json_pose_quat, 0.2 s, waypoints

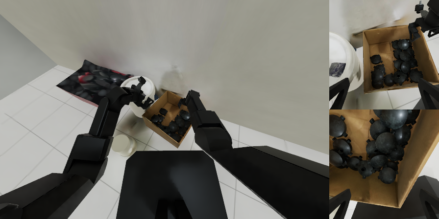R 586 -136 336, -8 11 -99, -45 -89 -6, 99. L 564 135 538, 50 -51 -70, -71 -70 0, 99. Base. Camera 220 25 971, 51 1 -86, -1 -100 -1
{"right": {"position": [0.586, -0.136, 0.336], "rotation": [0.046, -0.971, 0.230, 0.052], "gripper": 0.099}, "left": {"position": [0.564, 0.135, 0.538], "rotation": [0.148, 0.851, -0.358, 0.355], "gripper": 0.099}, "base": [0.000, 0.000, 0.000]}

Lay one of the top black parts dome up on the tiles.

{"right": {"position": [0.586, -0.136, 0.331]}, "left": {"position": [0.564, 0.135, 0.532]}}
